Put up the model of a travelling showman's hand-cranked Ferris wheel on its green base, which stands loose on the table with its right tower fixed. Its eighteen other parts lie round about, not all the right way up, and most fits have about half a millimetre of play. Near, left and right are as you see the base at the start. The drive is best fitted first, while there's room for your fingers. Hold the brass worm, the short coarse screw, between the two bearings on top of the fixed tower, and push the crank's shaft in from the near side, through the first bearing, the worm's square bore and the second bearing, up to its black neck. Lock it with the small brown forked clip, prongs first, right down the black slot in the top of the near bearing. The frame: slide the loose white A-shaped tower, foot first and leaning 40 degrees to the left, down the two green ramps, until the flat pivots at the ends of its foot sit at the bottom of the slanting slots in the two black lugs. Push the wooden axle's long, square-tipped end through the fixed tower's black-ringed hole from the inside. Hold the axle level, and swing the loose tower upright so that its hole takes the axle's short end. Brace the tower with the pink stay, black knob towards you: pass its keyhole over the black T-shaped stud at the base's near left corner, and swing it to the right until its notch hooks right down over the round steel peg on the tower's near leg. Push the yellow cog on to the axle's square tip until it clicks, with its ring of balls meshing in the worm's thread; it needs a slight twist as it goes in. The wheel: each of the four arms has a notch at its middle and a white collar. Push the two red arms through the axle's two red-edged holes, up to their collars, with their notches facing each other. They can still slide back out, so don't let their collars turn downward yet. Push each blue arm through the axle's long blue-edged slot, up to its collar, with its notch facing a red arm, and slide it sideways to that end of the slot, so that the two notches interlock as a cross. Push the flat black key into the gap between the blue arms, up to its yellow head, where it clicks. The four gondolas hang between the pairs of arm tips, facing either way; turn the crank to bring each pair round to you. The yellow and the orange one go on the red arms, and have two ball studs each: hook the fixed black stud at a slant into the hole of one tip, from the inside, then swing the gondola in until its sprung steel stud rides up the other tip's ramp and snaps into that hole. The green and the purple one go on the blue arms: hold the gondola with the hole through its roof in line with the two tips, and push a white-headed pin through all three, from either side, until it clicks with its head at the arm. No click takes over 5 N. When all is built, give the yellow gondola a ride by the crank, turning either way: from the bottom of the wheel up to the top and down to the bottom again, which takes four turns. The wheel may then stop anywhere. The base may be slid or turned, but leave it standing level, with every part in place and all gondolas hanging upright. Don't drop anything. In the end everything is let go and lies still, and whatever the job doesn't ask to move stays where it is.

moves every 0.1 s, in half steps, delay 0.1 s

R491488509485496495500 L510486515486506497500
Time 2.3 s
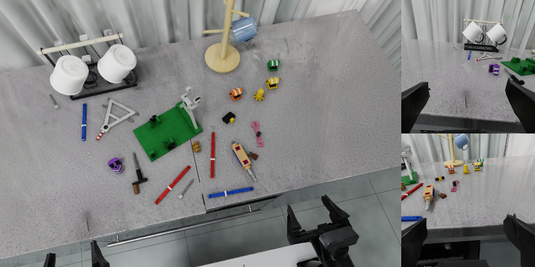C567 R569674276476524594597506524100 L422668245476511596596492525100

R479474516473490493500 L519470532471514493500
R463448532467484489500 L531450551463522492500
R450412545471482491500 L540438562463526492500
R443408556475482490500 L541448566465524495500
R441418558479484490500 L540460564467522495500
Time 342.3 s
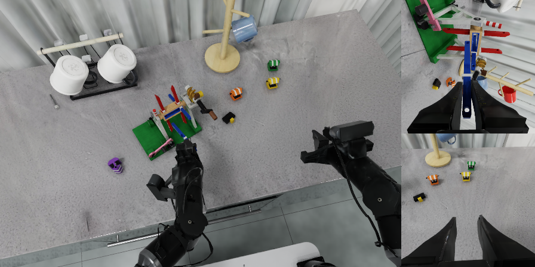C567 R573648314482557580598500522027 L491655308495536593474409533009

L508482525511510511491
L512482521511510511491
L514480519511512509491
L516480519511512509491
L516478517511512509491
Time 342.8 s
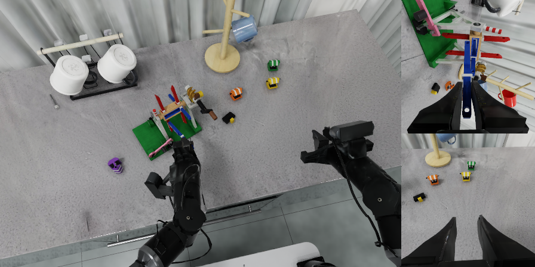C567 R573648314482557580598500522027 L489655310494536593473409533009

L516478517511512511491
L513480515509510509491
L511482511509508507491
L507488505507504507491
L502492502505502506491
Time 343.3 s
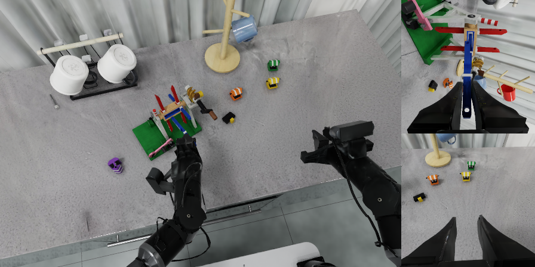C567 R573648314482557580598500522027 L491654312497533595477408531009

L500496500
L498496500
hold
hold
hold
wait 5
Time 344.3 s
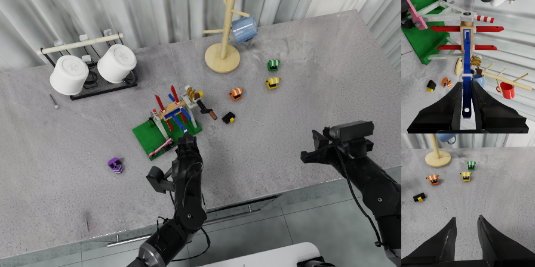C567 R573648314482557580598500522027 L491653312497531595479407530009

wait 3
L496504504
L493508509500500502491
L493510511500498504491
L497510508
L500506504
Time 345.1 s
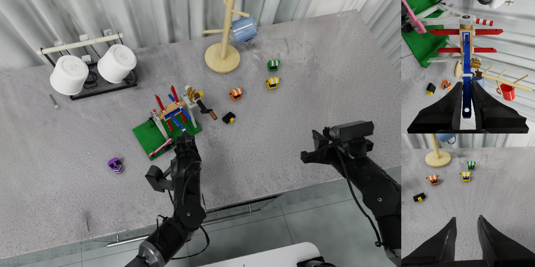C567 R573648314482557580598500522027 L490654313496531595480407530009

hold
hold
hold
hold
L498500502
L496502504
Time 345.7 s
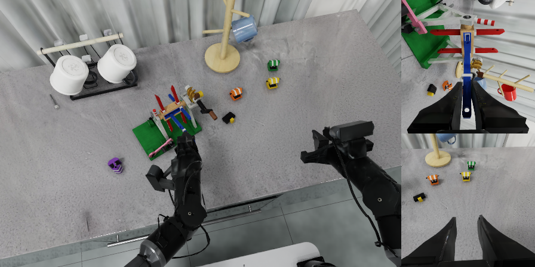C567 R573648314482557580598500522027 L490654313496531595481406530009

L495502507
L495504509
L495506509
L497506508
L499504508
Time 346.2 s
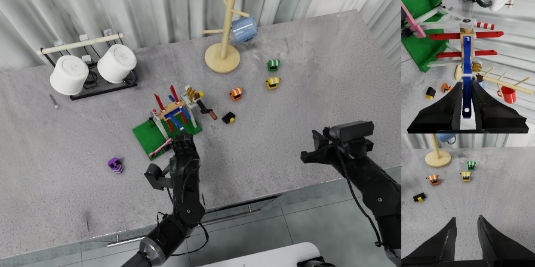C567 R573648314482557580598500522027 L489655315494531595481406529009

L501502506
L502500504
hold
hold
hold
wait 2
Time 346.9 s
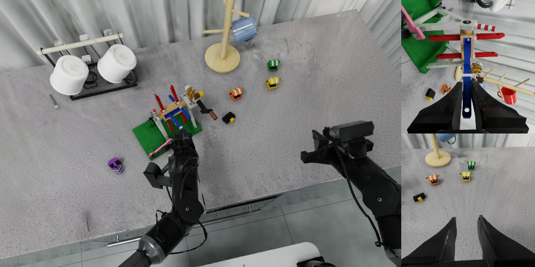C567 R573648314482557580598500522027 L488655315495531595481406529009

hold
L504500500
L504500498
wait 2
L498500504498500498491
L493500509496498496491
L491500511494498497491
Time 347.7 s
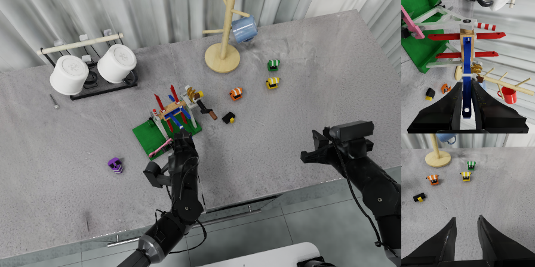C567 R573648314482557580598500522027 L488655316496531595480407530009

L485502511494498497491
L483504512494498497491
L483506514
L485506513
L487508513
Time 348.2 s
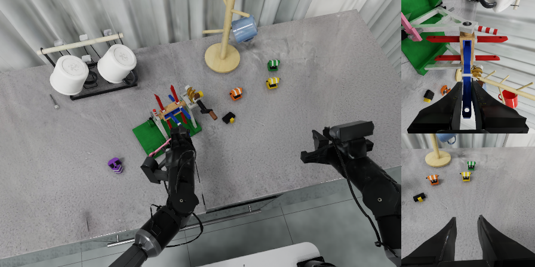C567 R573648314482557580598500522027 L487656319496534594478408532009

L491506509
L491506511
L493506511
L491508513
L491508513
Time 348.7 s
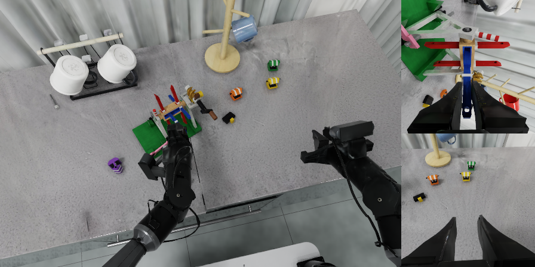C567 R573648314482557580598500522027 L484657321495535594478408533009

L493506511
L495504509
L493504511
L491506513
L491506513
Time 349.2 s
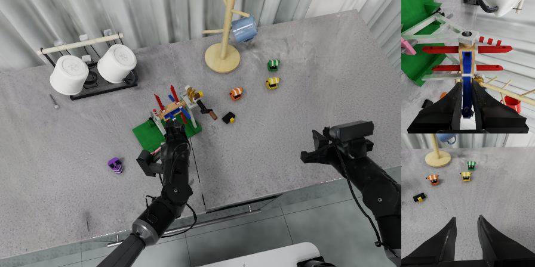C567 R573648314482557580598500522027 L483658324495535594479408533009

L493504509
L493504509
L493506511
L491506513
L491506513
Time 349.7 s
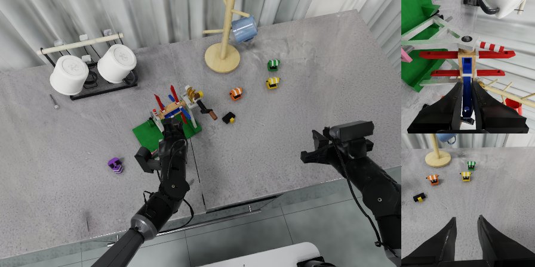C567 R573648314482557580598500522027 L481660326496535594479408533009

L493504509
L493504509
L491504509
L489506511
L489506511
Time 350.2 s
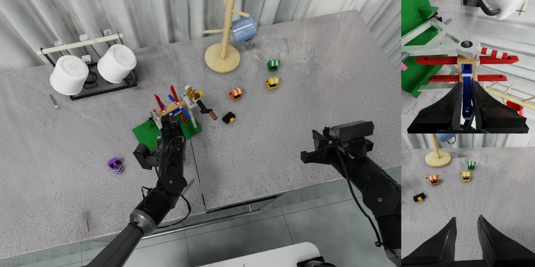C567 R573648314482557580598500522027 L480661329496535594479408533009

L493504509
L494502505
L492502503
L492502501
L494500501500496498491
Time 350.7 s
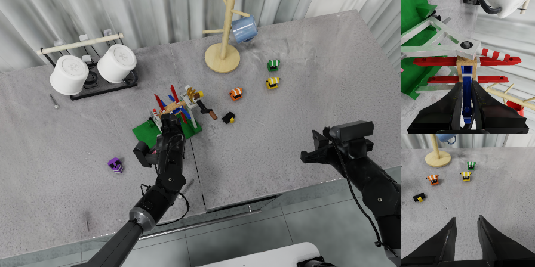C567 R573648314482557580598500522027 L480661330497534594479408533009

L494500501
L494500501
L494500499
L494500499
L494500501
L494500501
L494500499
L494500499
L494500501
L494500501
L494500501
L494500501
L496500500
L496500500
L496500500
L496502500
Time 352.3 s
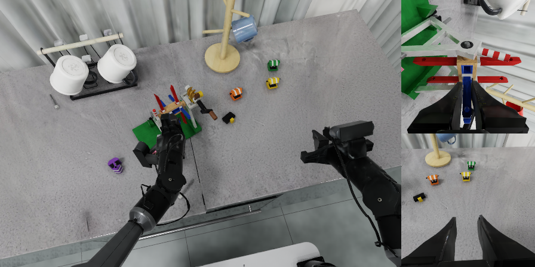C567 R573648314482557580598500522027 L480661330497534594478408533009

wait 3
L492500497502498500491
L485500495502498502491
L481502492
L477502488
L479502490
L479502490
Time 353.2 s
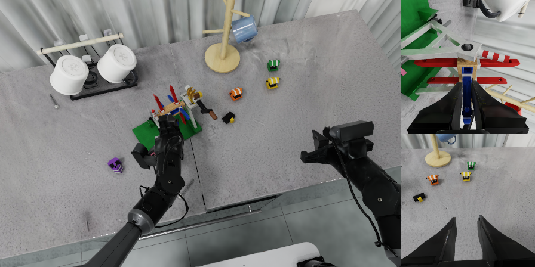C567 R573648314482557580598500522027 L478661329496533594478408532009

L477500492500498502491
L477500492
L481500494
L484500498
L490500497
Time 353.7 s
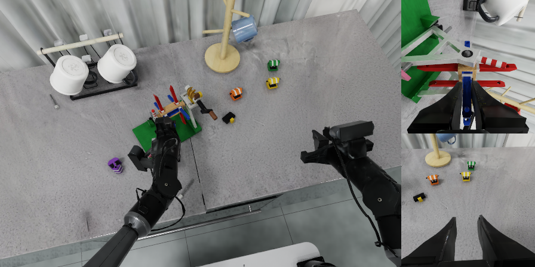C567 R573648314482557580598500522027 L476661328495533594478408532009

L496500498
L496500498
L494500499
L494500499
L496500498
L494500499
L494500499
L496500498
L496500498
L496500498
L496500498
L496500498
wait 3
R476496500499498494500 L498500500500500498516
R450494503499494488500 L498500500500502498516
R434490506500492482500 L504492478500502500512
R433486511502494480500 L530482453500508498500
R429488515504494480500 L539478448502510500500
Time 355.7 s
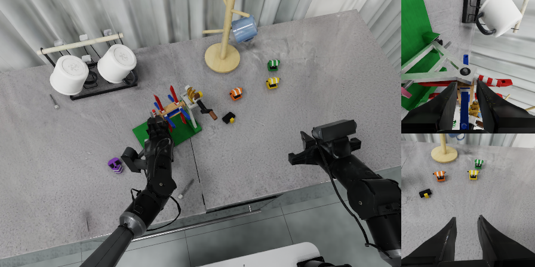C567 R564648314483560578596494526027 L471662326490534594478407531024

R425490515504494478500 L540480454502512502500
R439494514502494478500 L537486466500512502500
R439496516502494476500 L531488471501514508500
R437498516501494474500 L528488473501516512500
R431500519503494474500 L524488476502518518500
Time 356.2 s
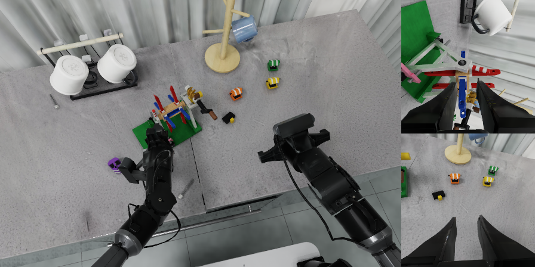C567 R547648317485562577593482533027 L471658319490532594481407530024

R461496514504496480500 L529490483501518514500
R463498516504496478500 L527490485504520520500
R458500518504496476500 L523490486505522526500
R444502522505494471500 L519488484505522532500
R470496517506498477500 L523492490502520522500
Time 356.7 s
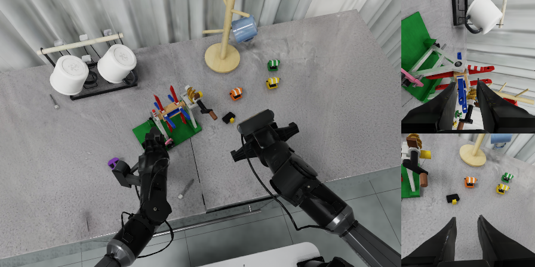C567 R531651320486565574588473540027 L470655315492529595494404529024

R472496519508498475500 L519494492502518522500
R466498521507498473500 L518496494502520524500
R452500525507496471500 L517498492503522528500
R476492518508498477500 L522500494500520520500
R478492520510498477500 L524502494500520520500
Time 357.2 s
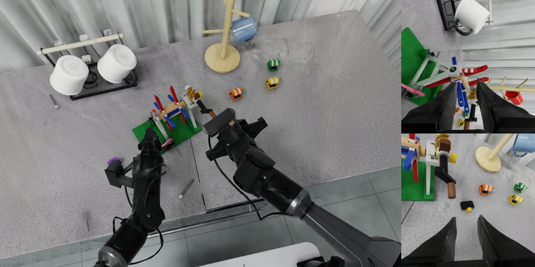C567 R517656323488568572581464546027 L467652314494525597510404525024

R474494525511498473500 L520502494500520524500
R461498530511496469500 L516502494501520528500
R482488522510498475500 L520504496500518520500
R509474513510500481500 L518506496501520526500
R531462509513504487500 L512506495501522534500
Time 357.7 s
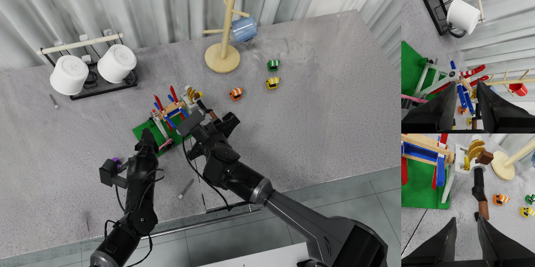C567 R505663326491570571574457551027 L464651313497522597526406522024

R535458507513506489500 L506508495504524540500
R535458507511506489500 L504508496504524542500
R535458507511506489500 L502510498504524542500
R531462507511504493500 L502510500504524542500
R520468504510502495500 L500512502504522540500
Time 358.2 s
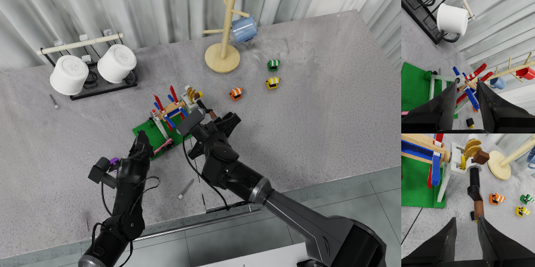C567 R506661327495569572573453550027 L460652312503519598552416515024

R512482503506500497500 L498514504504522540500
R508496501 L497516506506520540500
R504502500 L495516507506520540500
R504504500 L495518509508520539500
R504504500 L493520513508520537500
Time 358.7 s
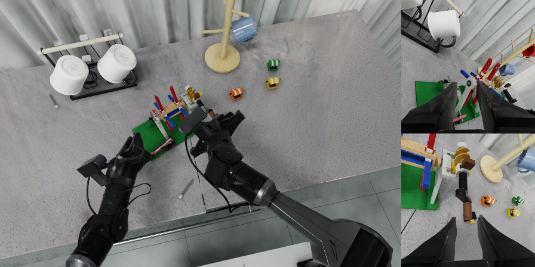C567 R508657327495566575573451548027 L455654312511518598576435504024

L494522517510518537500
L494524521509518535500
L494526523509518535500
L494528523509518535500
L496530524509518535500
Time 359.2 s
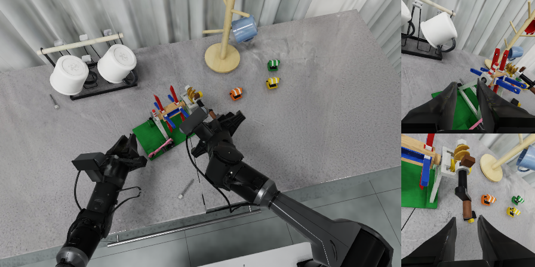C567 R509658327496566575573451548027 L450658314518519597591460491024

L497532526509518535500
L497530528511518533500
L499524528511516529500
L501512528512512523500
L503506528512510517500
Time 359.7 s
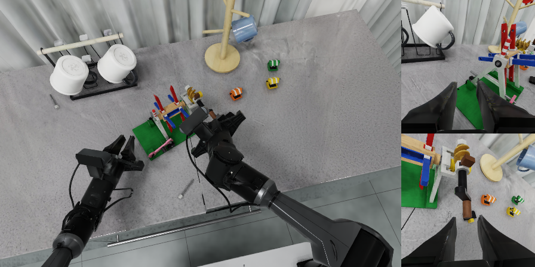C567 R509658327496566575573451548027 L446666317525522594596484478024

L505502526509508511500
L504502524509506509500
L504502524509506509500
L504502524509506509500
L504500522509506505500
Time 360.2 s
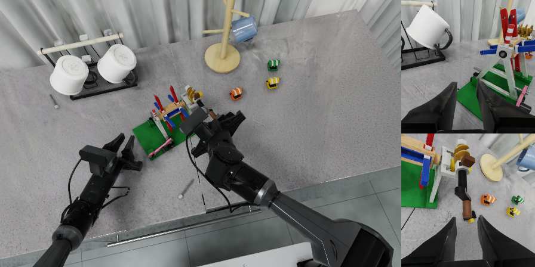C567 R509658327496566575573451548027 L445669319528523593596497472024

L506494520508504501500
L508490517508502497500
L508488515508500495500
L508488515507498493500
L508488515505498493500
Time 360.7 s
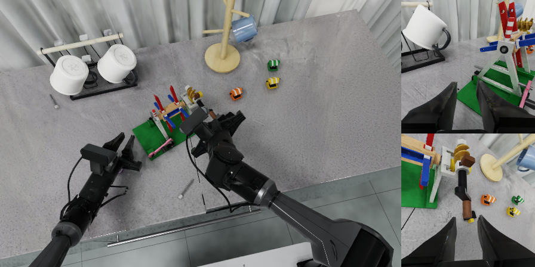C567 R509658327496566575573451548027 L445670320530523593595501469024

L507488513505498493500
L505490512505498493500
L507492507504500496500
L506496503
L504496502
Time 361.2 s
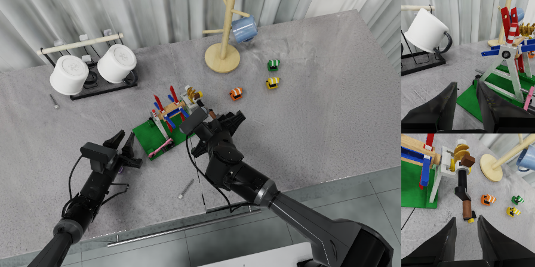C567 R509658327496566575573451548027 L445669322529520593595500470024

hold
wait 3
R499508510
R500514518
R500516522
R498522522
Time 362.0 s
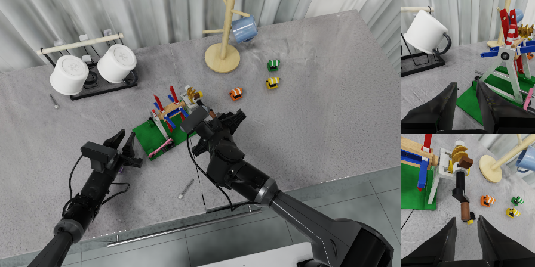C567 R509658328495566575573451548027 L445669322530520593595500470024

R496522518
R494520517
R494518517
R496516517
R495512515
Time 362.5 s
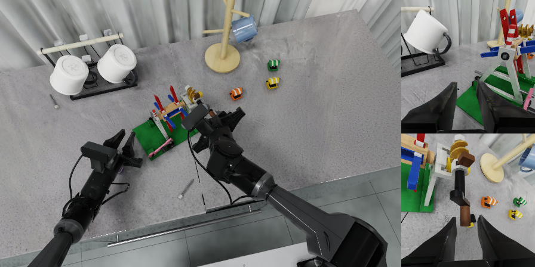C567 R509661331496566575572450548027 L445669322530520593595500470024

R495506511
R495504507
R494502505
R494502503
R494502503
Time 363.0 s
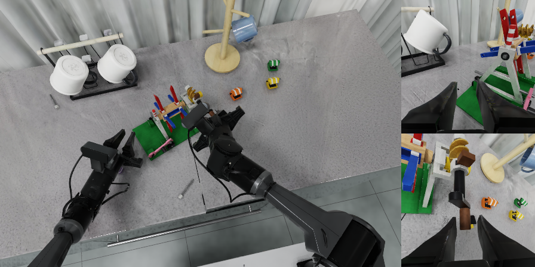C567 R509662333496566575572450548027 L445669322530520593595500470024

R496502502
hold
hold
hold
hold
R500500500500500500473
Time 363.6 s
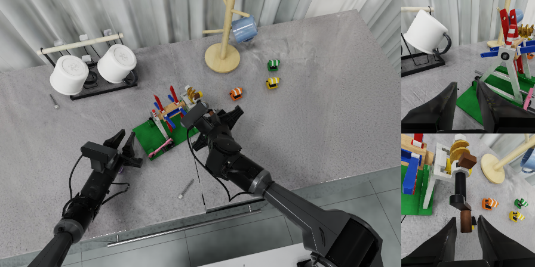C567 R509663333496566575572450548027 L445669322530520593595500470024

R500500500500500500473
R500500500500500500487
R500500500500500500488
R500500500500500500488
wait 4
R511488505
R519476512502500500490
R515462511
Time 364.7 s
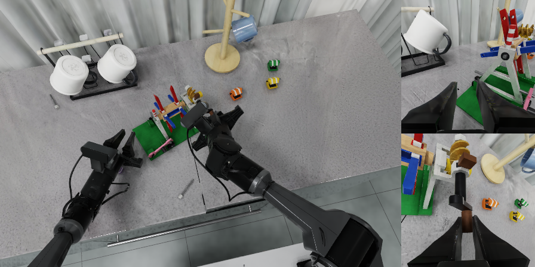C567 R509662333495566575572450548013 L445669322530520593595500470024

R509446507
R494444497
R481448488502498504490
R468466479503498506490
R459480474
